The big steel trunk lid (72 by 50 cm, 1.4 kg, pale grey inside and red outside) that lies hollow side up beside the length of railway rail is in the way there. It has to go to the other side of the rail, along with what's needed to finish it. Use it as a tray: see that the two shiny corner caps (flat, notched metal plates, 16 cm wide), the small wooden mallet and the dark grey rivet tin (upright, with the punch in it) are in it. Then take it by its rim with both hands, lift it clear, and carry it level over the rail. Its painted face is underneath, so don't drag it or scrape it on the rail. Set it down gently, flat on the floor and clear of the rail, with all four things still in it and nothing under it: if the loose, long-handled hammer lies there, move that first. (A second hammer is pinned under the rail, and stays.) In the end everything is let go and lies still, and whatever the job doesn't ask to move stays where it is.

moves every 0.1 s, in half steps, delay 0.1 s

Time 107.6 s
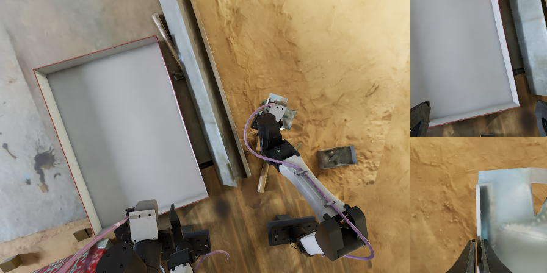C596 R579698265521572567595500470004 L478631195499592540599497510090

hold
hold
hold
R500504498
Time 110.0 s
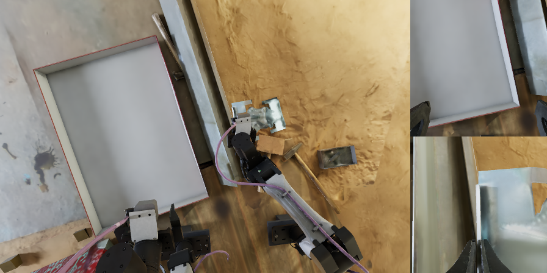C596 R544692252488573568598498520004 L478631195499592540599497510090

R397462481502458506496
R397472477502456506496
R402486473500456504496
R402496471498456502496
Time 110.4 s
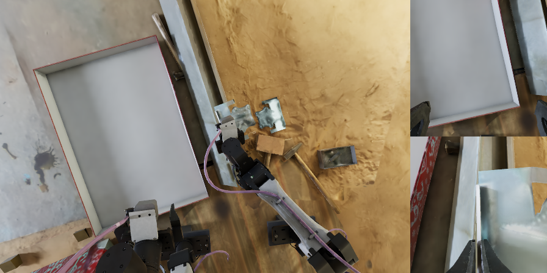C596 R529687249473571565592500539004 L478631195499592540599497510090

R402502473496456502496
R402514471494456500496
R404524467492456497496
R406526463492456497496
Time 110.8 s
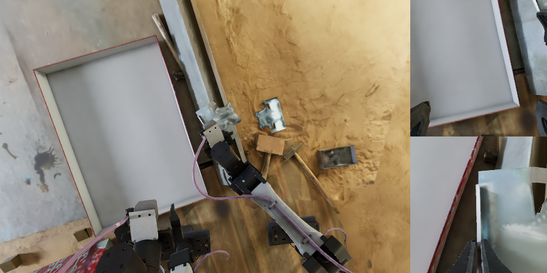C596 R514683245459569560583500556004 L478631195499592540599497510090

R404524463492456497496
R404522461492456499496
R404524463492456499496
R406528461492454497496
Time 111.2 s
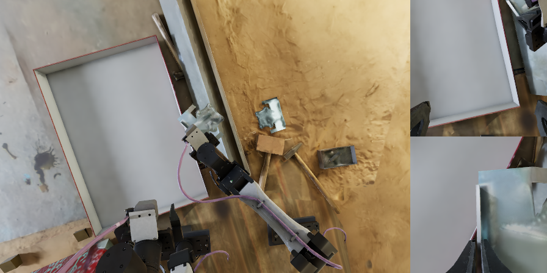C596 R500684241449570550570500571004 L478631195499592540599497510090

R411540460492456497496
R413550458492456497496
R419564456492458497496
R421570458492458497496
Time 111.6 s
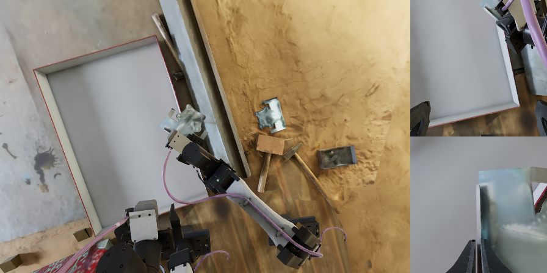C596 R486686237440569540555500583004 L478631195499592540599497510090

R425574459492460497496
R425574461492460497496
R431578461492462497496
R435582461492464497496
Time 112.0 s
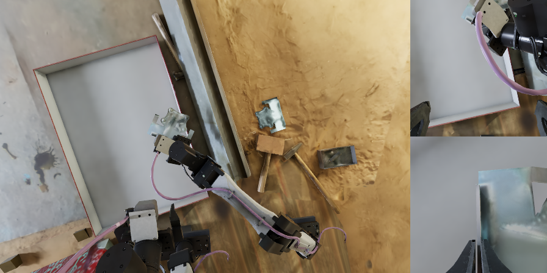C596 R474695233435570529540500592004 L478631195499592540599497510090

R450594462490470497496
R462602465490474497496
R476606470490480497496
R484598475492484497497
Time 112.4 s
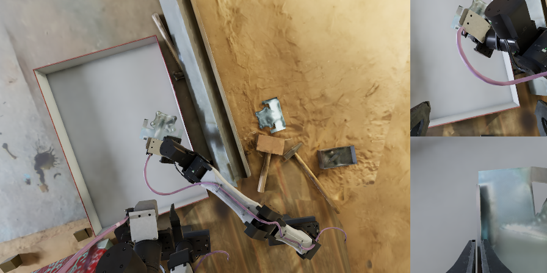C596 R467706230432571520529500596004 L478631195499592540599497510090

R487580479492488499497
R485562483494490504497
R483546487496490506497
R483538487497490508497
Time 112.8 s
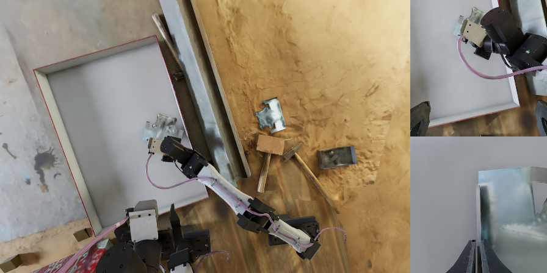C596 R467717229434573517526502596004 L478631195499592540599497510090

R483536487498492506497
R485538487496492506497
R487538485496492504497
R489540485496492504497
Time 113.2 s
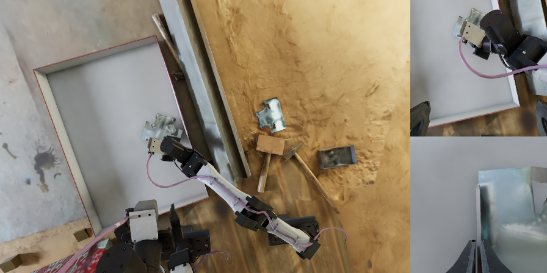C596 R466720229433572517526501597004 L478631195499592540599497510090

R491538485494492504497
R489536485496492504497
R489530485496494504497
R491526485496494504497
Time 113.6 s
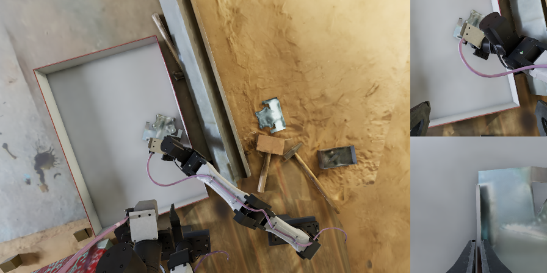C596 R466723229433573516525501597004 L478631195499592540599497510090

R491522487496494504497
R491522487494494504497
R493524485494494504497
R493524485494494504497
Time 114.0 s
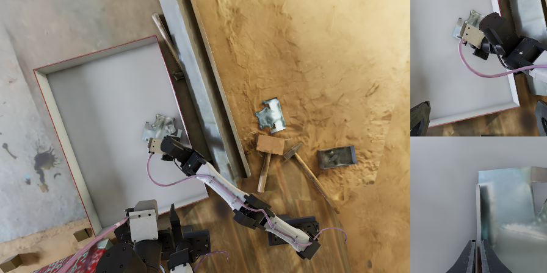C596 R465723229433572517525501597004 L478631195499592540599497510090

R497524486494494502497
R497516490496496502497
R496504494
R496496498
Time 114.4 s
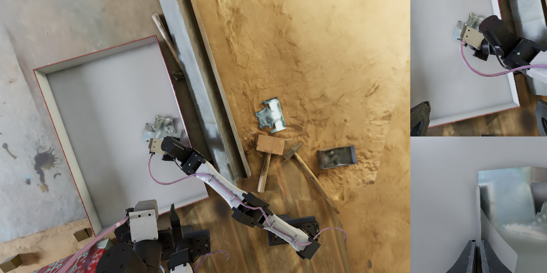C596 R465726227432572514523503597004 L478631195499592540599497510090

R498498498
hold
hold
hold
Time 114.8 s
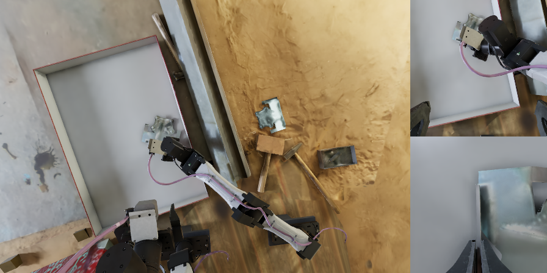C596 R464726227431571513522504597004 L478631195499592540599497510090

hold
hold
R502500500500500498522
R502502500500500498522
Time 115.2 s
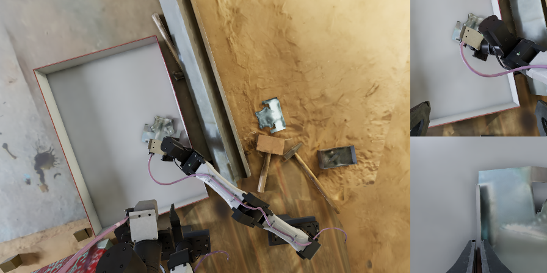C596 R464726227431571513522504597006 L478631195499592540599497510090

R502500500500500498516
hold
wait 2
R502472500
R502444500
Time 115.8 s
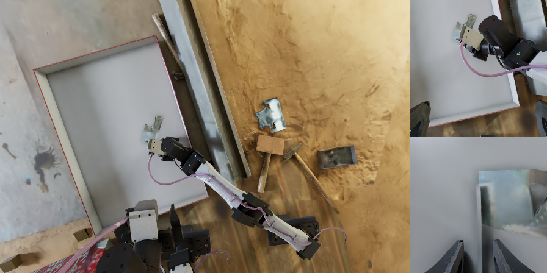C596 R464726227431571513522504597024 L478631195499592540599497510090

R508404503500502498500
R512364505
R537344519502510502515
R562342532504516504515
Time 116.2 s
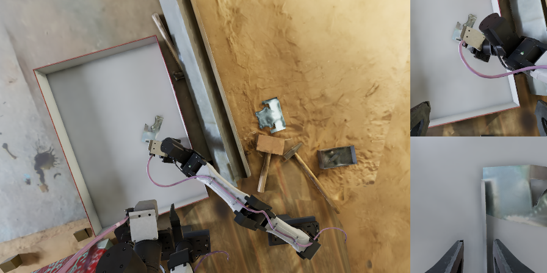C596 R466720225434574511522505597028 L478631195499592540599497510090

R582378536502520502508
R589410548504524502500
R583438548504524502500
R581448540502524500500
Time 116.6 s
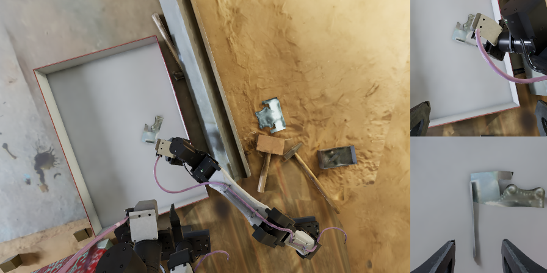C596 R478704228436575515529505596039 L478631195499592540599497510090

R578438535502522502500
R572426535504522504500
R573418541506522506500
R575418543506522506500
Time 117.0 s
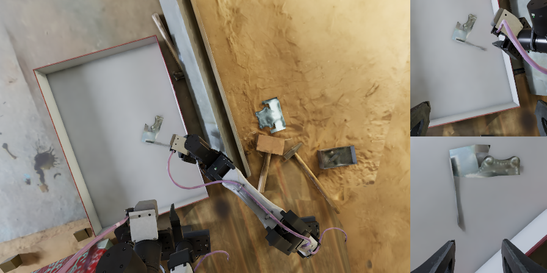C596 R491702231440578519537506593039 L478631195499592540599497510090

R575428539506522504500
R580434536504522504500
R584438532502522502500
R580440530502522502500
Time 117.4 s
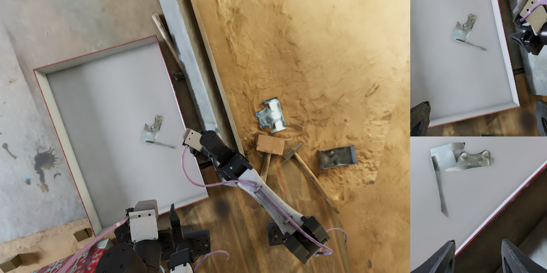C596 R503696236443578525546506589039 L478631195499592540599497510090

R584442532502522502500
R590450528500522500500
R591458522498522500500
R593468522498522498500
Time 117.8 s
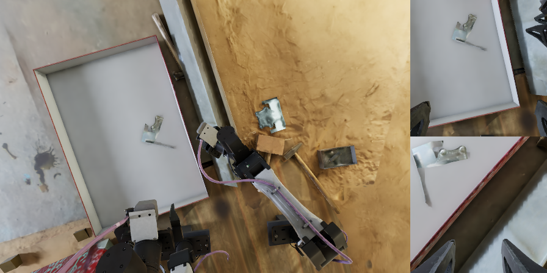C596 R516691241445578530554505584039 L478631195499592540599497510090

R595472521498522498500
R591476520498522498500
R593480520498522500500
R595484523500522500500
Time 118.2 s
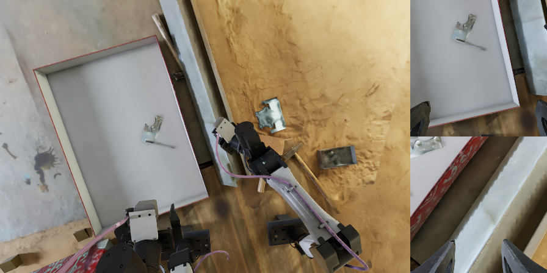C596 R529690245450580534562506578039 L478631195499592540599497510090

R591486520500522500500
R587492522500520500500
R583494524502520500500
R579496524504518500500
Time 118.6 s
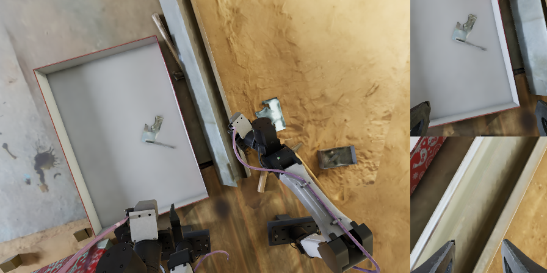C596 R544693248455582536570507571039 L478631195499592540599497510090

R581502524504518502500
R582504526504518502500
R578504526506516500500
R578508526504516500500
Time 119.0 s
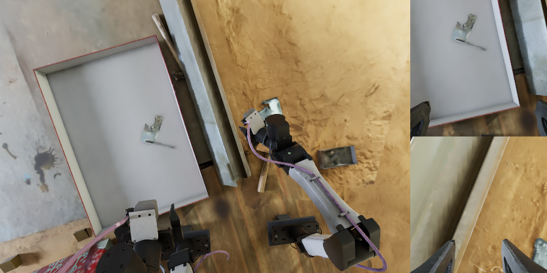C596 R557697251460583538577508563039 L478631195499592540599497510090

R577516521502516500500
R575522519502516500500
R579532518500516500500
R581542514496516500500
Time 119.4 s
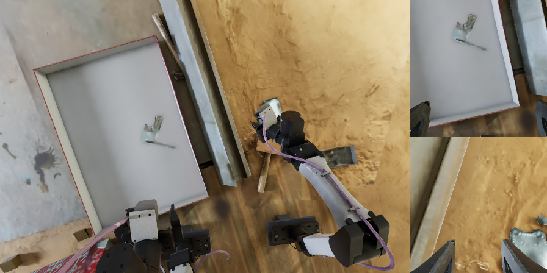C596 R569699255464582543583507556039 L478631195499592540599497510090

R577546513494514500500
R580550510494514500500
R577548511494514500500
R573542513496514502500
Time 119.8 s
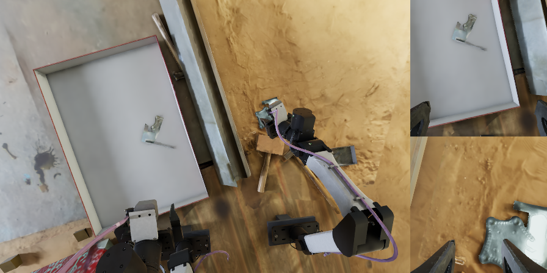C596 R582705259469584545587507548039 L478631195499592540599497510090

R575542515496514502500
R577538519498514502500
R573532523500514502500
R572530525500514502500
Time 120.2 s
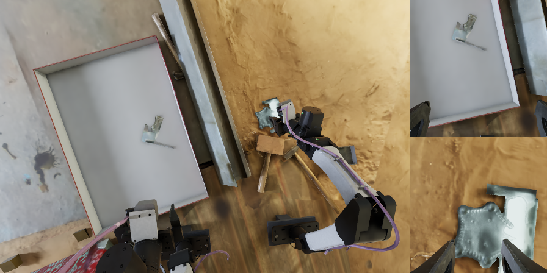C596 R594713260473586544591508540039 L478631195499592540599497510090

R564528525500512502500
R557526522500510502500
R549524517500508502500
R531516510
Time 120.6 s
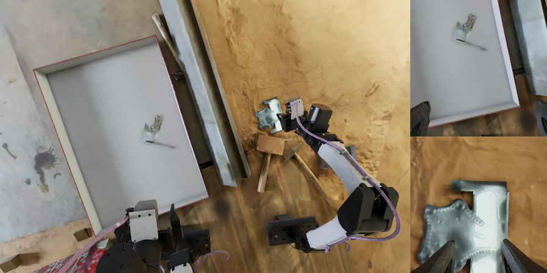C596 R605717263477586545594508533039 L478631195499592540599497510090

R521516510500504502500
R518516507
R517518509
R522520506500504502500
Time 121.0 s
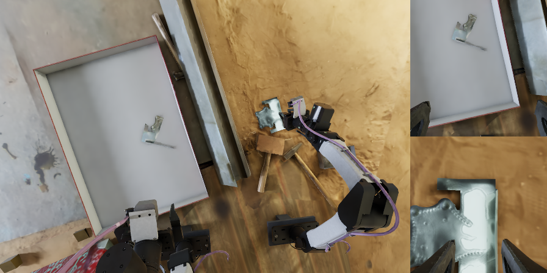C596 R608720264478586545595508531039 L478631195499592540599497510090

R522518506
R520516507
R518514507502504502500
R516512507
